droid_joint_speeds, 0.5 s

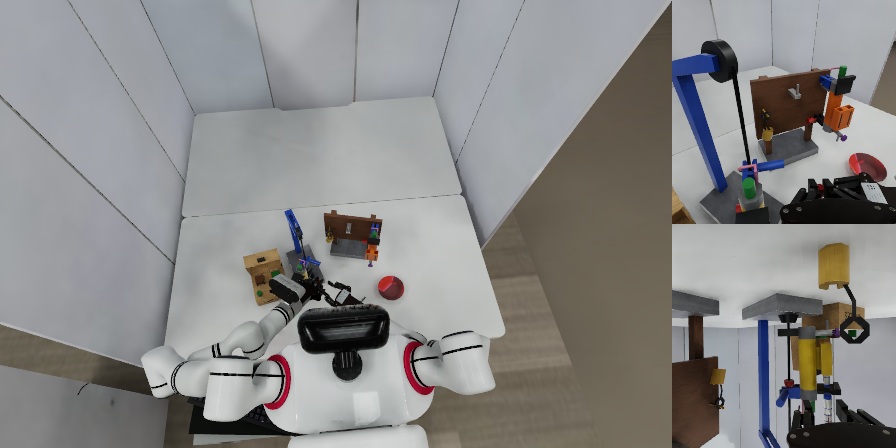R joints 6 112 -154 -57 -155 50 -2, 313 30 150, 65 76 0, -76 65 0, 32. L joints -12 -84 149 130 12 -44 -57, 321 58 206, 65 -52 -55, -62 -79 1, 10. Camera -112 20 1326, 49 -3 -87, -10 -100 -2

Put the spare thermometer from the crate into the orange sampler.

[0.00, 0.00, -0.01, 0.00, 0.02, 0.00, -0.01, 0.51, -0.14, 0.02, -0.02, -0.01, -0.13, -0.01, 0.01, 1.00]
